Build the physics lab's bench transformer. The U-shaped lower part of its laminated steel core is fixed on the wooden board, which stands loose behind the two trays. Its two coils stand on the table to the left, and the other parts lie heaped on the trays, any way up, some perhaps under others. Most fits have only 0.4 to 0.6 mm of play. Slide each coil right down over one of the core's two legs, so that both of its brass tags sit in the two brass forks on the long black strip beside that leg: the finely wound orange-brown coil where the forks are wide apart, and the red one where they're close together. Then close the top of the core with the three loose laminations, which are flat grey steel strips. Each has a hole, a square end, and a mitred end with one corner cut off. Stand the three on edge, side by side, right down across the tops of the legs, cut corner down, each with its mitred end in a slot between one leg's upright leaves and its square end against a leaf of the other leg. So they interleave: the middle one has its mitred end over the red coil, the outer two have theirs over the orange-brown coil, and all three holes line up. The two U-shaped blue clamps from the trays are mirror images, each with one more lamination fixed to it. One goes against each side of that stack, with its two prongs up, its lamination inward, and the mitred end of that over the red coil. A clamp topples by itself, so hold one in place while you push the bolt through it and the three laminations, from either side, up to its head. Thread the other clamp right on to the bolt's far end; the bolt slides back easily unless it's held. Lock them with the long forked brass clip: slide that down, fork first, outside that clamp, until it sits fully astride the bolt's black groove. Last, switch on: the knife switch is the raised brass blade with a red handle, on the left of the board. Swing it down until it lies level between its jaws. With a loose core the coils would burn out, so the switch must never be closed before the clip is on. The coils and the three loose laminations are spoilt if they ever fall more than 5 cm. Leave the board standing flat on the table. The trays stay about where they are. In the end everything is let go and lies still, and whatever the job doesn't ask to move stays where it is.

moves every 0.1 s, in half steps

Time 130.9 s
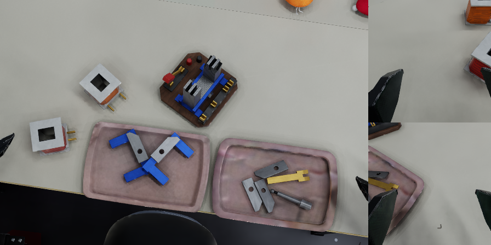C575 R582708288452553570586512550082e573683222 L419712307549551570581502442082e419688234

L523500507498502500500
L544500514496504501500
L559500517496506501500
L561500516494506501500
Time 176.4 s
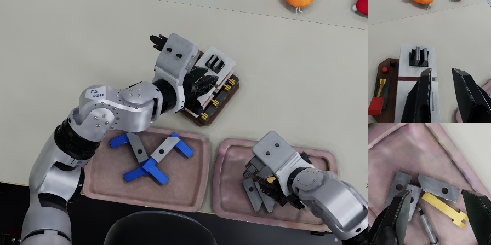C575 R540721288476592531571495570052e574673242 L513698324566556549573465441021e452688279

R502514502486472486500
R504512499486472486500
R502510500486472488500
R502508500489472489492
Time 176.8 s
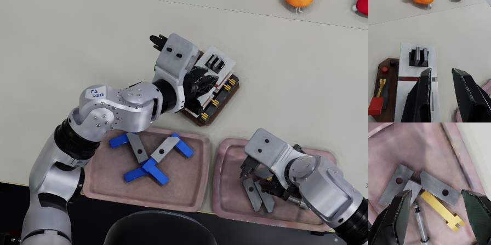C575 R540722288477595521559496581052e572670247 L513698324566556549573465441021e452688279

R504508499489472489492
R504506499489472489492
R506504501491474489500
R502504502491474491494
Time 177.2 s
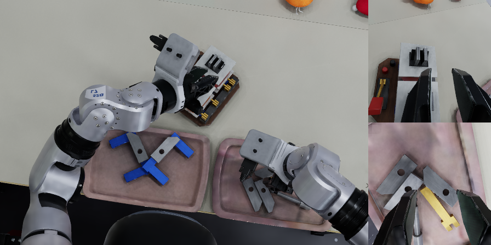C575 R540722287480598509543500590040e571667250 L513698324566556549573465441021e452688279

R502502502491472491500
R502500504491470491495
R504500503491470491500
R505498505489466491495
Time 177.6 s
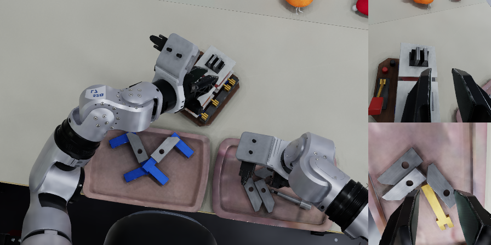C575 R540723287483599499527506596034e570665253 L513698324566556549573465441021e452688279

R505496505489464489500
R507492507489460489500
R507492509488460487500
R508488513488460487500
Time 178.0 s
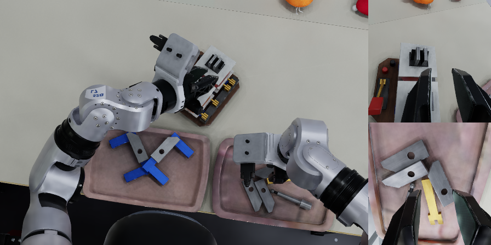C575 R541722287489599487504513599032e567663257 L513698324566556549573465441021e452688279

R508488513488460487500
R512484515490460487500
R510482517490458487500
R511480521490460487500
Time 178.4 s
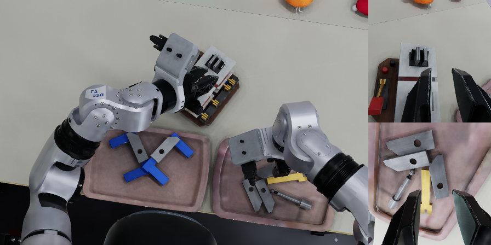C575 R542720289499597478481522596032e564662261 L513698324566556549573465441021e452688279

R511480523490460487500
R511480523492466487500e473472526
R511482521494470489500e473468524
R507488511495484493500
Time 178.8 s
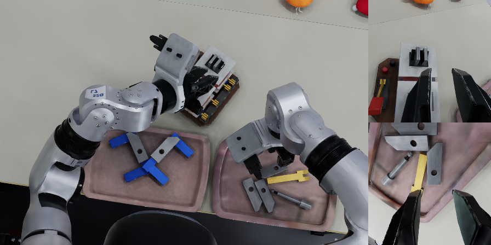C575 R544717292510596474464528589032e560659265 L513698324566556549573465441021e452688279

R504498503496494497500
R501496506
R499492506
R499492506
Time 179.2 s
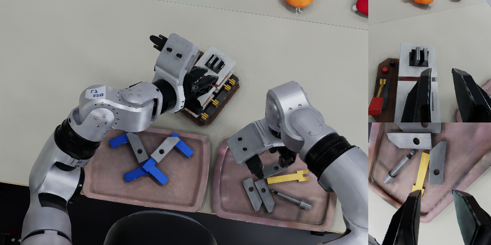C575 R544717292511595472463530588032e560659266 L513698324566556549573465441021e452688279

R499492506
R499494506
R501496504
hold
